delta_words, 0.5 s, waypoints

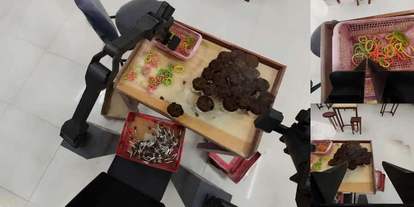R 391 482 80, 34 65 68, 90 -1 -44, 86. L 58 732 520, 30 86 40, 81 0 -59, 2. Camera 921, 1 97 24, 100 -1 0

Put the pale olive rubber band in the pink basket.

R right 0 L right 0 open 18
